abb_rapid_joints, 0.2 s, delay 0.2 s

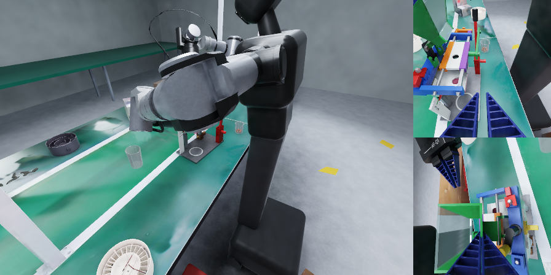R joints -83 -37 46 -79 -114 91 -99, 320 51 324, -38 57 -73, 83 -15 -54, 3. L joints 5 94 -11 -113 -28 -64 15, 220 194 266, -11 -88 -46, -99 11 2, 13. Camera -163 769 644, 41 -72 -56, -87 -50 0
T_ROB_R: MoveAbsJ [-83.3,-36.6,46.2,-79.2,-113.9,90.7,-99.3], vmax, fine, tool0;
T_ROB_R: g_MoveTo 3.4;
T_ROB_L: MoveAbsJ [5.2,94.2,-11.3,-113.2,-28.1,-63.7,15.3], vmax, fine, tool0;
T_ROB_L: g_MoveTo 13.4;

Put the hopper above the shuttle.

T_ROB_R: MoveAbsJ [-82.8,-35.5,46.8,-78.6,-113.2,90.5,-101.4], vmax, fine, tool0;
T_ROB_R: g_MoveTo 0.0;
T_ROB_L: g_MoveTo 12.3;
